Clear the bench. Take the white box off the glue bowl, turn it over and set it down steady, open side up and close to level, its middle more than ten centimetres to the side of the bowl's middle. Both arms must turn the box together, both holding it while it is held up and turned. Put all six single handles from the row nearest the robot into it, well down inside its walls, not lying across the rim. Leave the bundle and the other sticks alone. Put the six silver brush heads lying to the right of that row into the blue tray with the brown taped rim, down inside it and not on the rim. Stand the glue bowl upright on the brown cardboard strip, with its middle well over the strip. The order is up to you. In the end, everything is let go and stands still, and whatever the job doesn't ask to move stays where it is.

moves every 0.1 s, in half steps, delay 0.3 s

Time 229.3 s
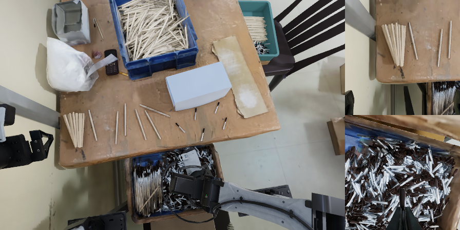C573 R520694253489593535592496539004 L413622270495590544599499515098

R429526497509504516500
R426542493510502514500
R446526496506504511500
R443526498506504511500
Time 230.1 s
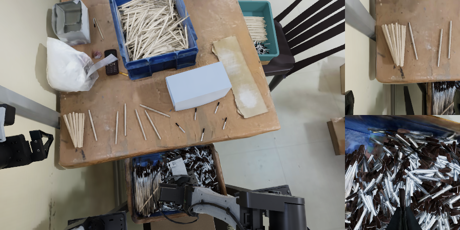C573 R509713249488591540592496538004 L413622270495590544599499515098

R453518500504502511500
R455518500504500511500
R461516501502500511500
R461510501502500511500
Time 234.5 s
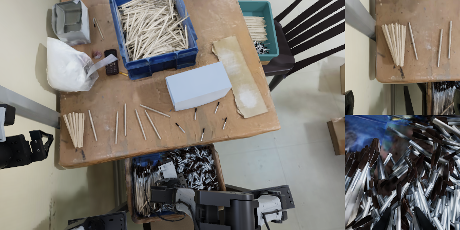C573 R501729248487590541593496538030 L413622270495590544599499515098

R593400527493538503500
R595404527493544505500
R591404527492546509500
R591406525492548509500
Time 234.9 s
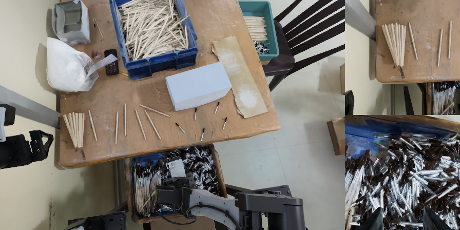C573 R510709249490591541595497531039 L413622270495590544599499515098

R591410523492548509500
R580430529492542509500
R566444539492538511500
R562456542493534507500
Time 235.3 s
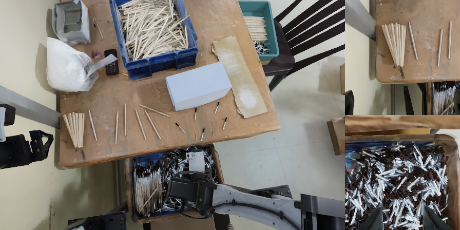C573 R526692254500591540600496508039 L413622270495590544599499515098

R554468550491530506500
R544476561492528509500
R539480566494526509500
R536484568495518507500
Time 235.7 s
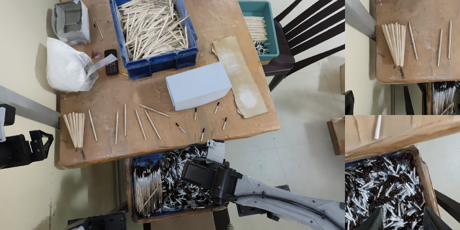C573 R539683261508593537599497486039 L413622270495590544599499515098

R534488571495512505500
R533492573495508503500
R531498575
R531500575495494503500
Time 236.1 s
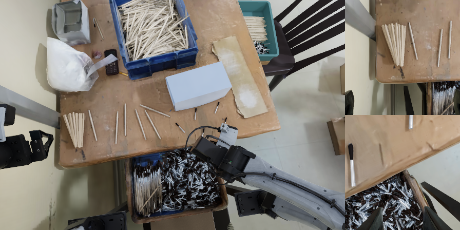C573 R547681272513593533595498469039 L413622270495590544599499515098

R533500575495490503500
R528514570497488504500
R522524559497488504500
R516528544495488503500
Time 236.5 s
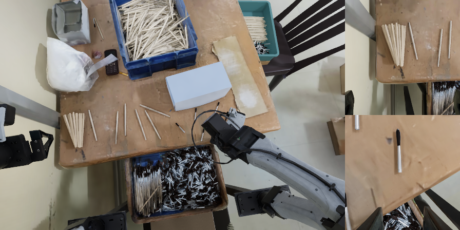C573 R554682285515594531593498463039 L413622270495590544599499515098

R514524535495490503500
R508514524497492504500
R503514515499494504500
R498516510499496504500
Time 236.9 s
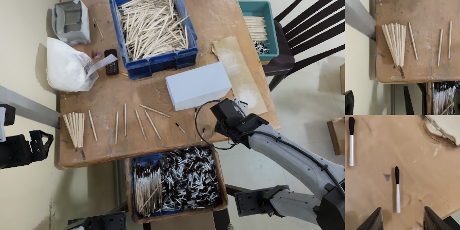C573 R558686294514594531593498464039 L413622270495590544599499515098

R500518502
R503522496
R503522496
R505526493
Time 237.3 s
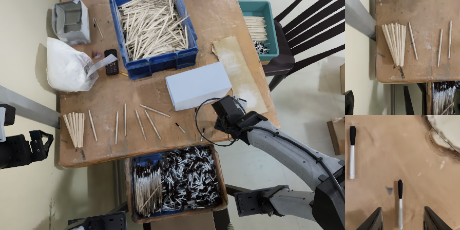C573 R558688297513594532594498466039 L413622270495590544599499515098

R508530487494498501500
R511530486494498501500
R511524486494498501500
R509518485494498501500
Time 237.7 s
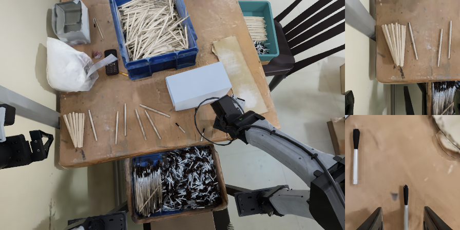C573 R557690299512594533594500466039 L413622270495590544599499515098

R509516485494498501500
R508514487494498501500
R508514487494498501500
R508514487494498501500
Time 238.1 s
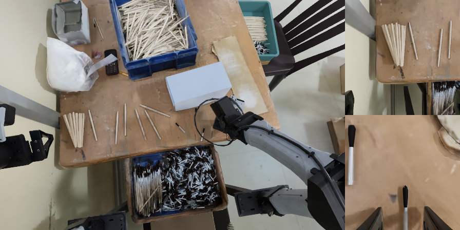C573 R558691298512594533594499466039 L413622270495590544599499515098

R508514487
R508514487
R508512489
R506510491
R506510491
R506510491
R505508493
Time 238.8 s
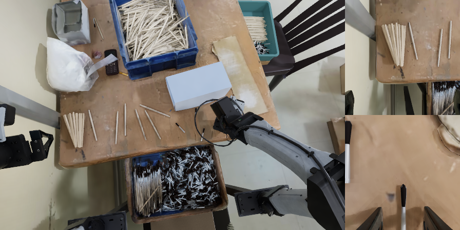C573 R558692298512594531594499467039 L413622270495590544599499515098

R505508493
R505508493
R505508493
R505508493
R505508493
R503506494
R503506494
R503506494
R503506494498500502495
R503506492498500502495
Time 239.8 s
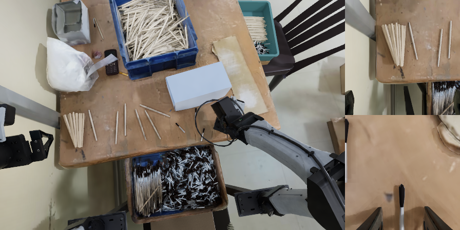C573 R558692298512594531594499467039 L413622270495590544599499515098

R505506493498500500490
R507506493498500500490
R508506491498500498490
R510506492498500498490
R510504492498502498490
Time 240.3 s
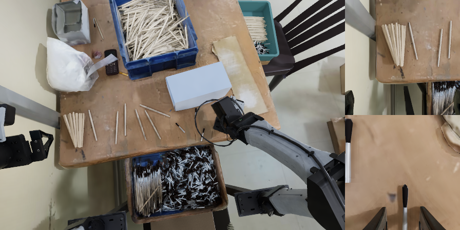C573 R557692298510594531595500468029 L413622270495590544599499515098

R510504490496502497490
R508504489496502497492
R508504491496502497494
R508504491496502497495
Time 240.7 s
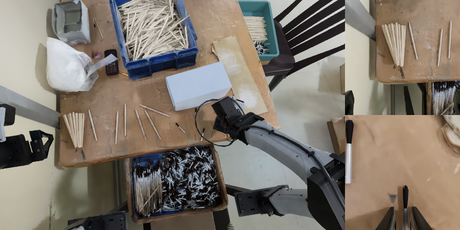C573 R557692298510594532595501468015 L413622270495590544599499515098

R508504491496500497495
R508504491
R508504491
R508504491
